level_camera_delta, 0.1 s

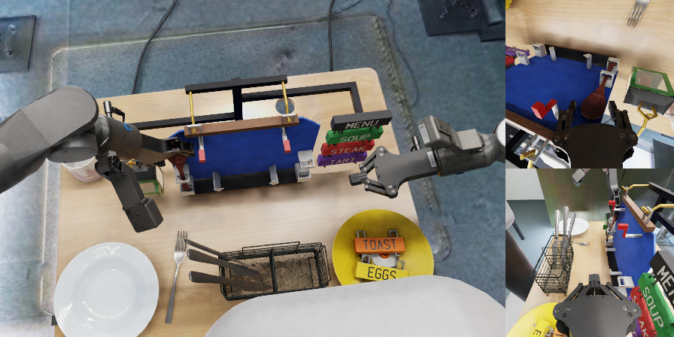R 177 695 247, -94 32 -14, -15 -1 99, 0. L -145 714 298, 35 91 23, -91 38 -14, 57. Camera 912, 0 93 36, 100 0 0

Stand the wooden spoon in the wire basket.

R500500500500500500500 L502508501501500500501
